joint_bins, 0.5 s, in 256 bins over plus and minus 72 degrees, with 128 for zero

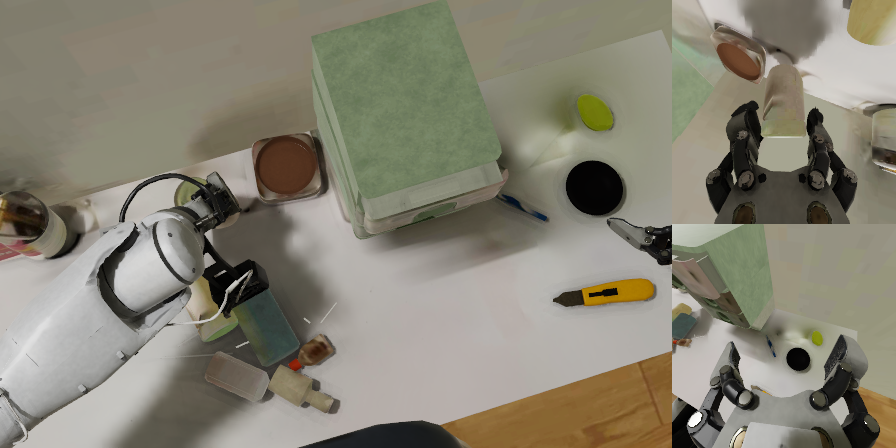R joints -111 -60 147 -117 -18 -43 54, 355 -452 235, 88 36 -30, 37 -93 -1, 120. L joints 6 -58 -2 -93 140 -57 15, 522 68 119, 45 -23 -86, -16 93 -33, 62. Camera 195 -18 1213, 22 -7 -97, -29 -96 0

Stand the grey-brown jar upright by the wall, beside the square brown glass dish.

128 128 128 128 128 128 128 255 110 92 163 167 135 137 142 47
